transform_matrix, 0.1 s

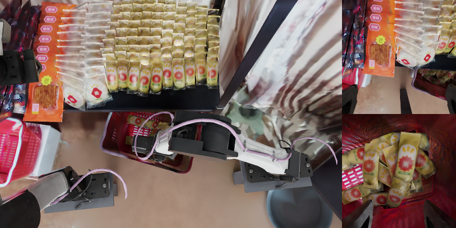R 149 19 -169, 28 -11 -95, -61 -79 -9, 51. L 271 351 296, 43 -2 -90, 0 -100 3, 90. Camera -25 25 840, 27 -3 -96, -10 -100 0
right matrix: 0.738 -0.612 0.282 0.149 -0.609 -0.785 -0.110 0.019 0.289 -0.091 -0.953 -0.169; gripper: 0.051
left matrix: 0.901 0.000 0.434 0.271 0.011 -1.000 -0.023 0.351 0.434 0.026 -0.901 0.296; gripper: 0.090

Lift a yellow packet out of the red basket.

right matrix: 0.744 -0.628 0.227 0.150 -0.606 -0.778 -0.166 0.014 0.280 -0.014 -0.960 -0.189; gripper: 0.050
